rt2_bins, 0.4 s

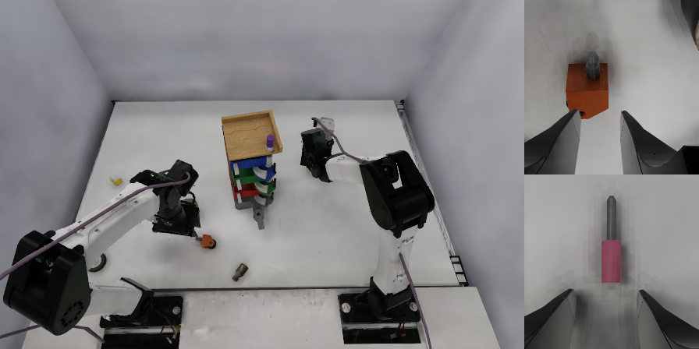R 474 -189 20, 77 -16 -62, -20 -98 1, 39. L 196 183 72, 4 3 -100, 99 -16 4, 26. Camera -109 9 852, 53 -2 -85, -2 -100 1

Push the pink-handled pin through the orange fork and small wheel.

0 134 128 124 128 128 128 148 128 128 128 128 128 128 182
